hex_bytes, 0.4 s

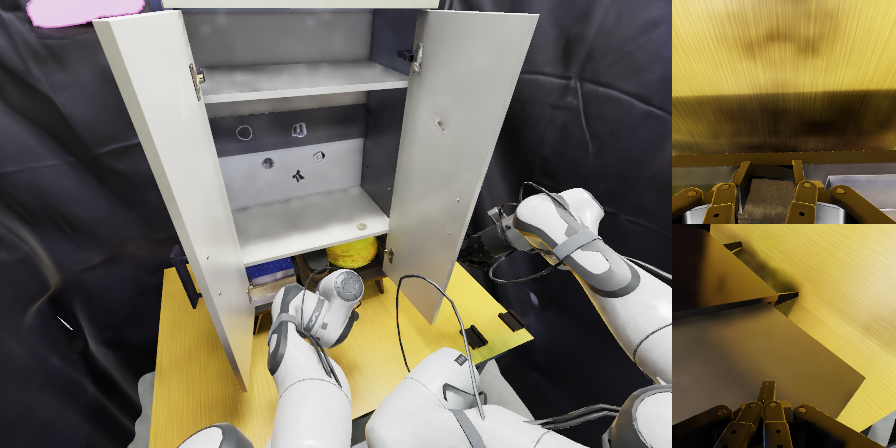R 336 605 629, -61 75 25, 59 64 -49, 0. L -48 783 640, -23 80 56, -93 -1 -36, 38. Camera 940, 0 60 80, 100 0 0

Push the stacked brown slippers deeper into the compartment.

800800800800800800FFE70E7FA8C3800800800930
